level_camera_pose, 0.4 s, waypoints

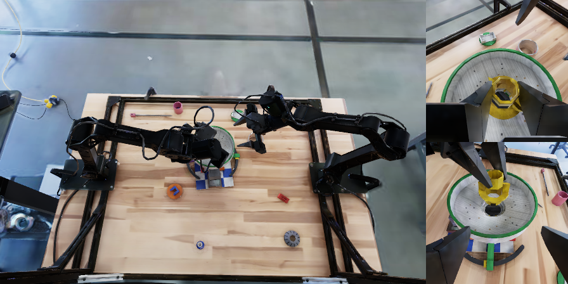R 100 835 419, -81 59 -6, -12 -7 99, 78. L 3 835 391, 45 70 56, 78 -1 -62, 28. Camera 1024, 1 91 42, 100 -1 0
R525709355419559494488493599078 L501709348545570556578499438028

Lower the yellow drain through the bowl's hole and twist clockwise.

R525709355420559494488493599080 L501711348545570556578500438000
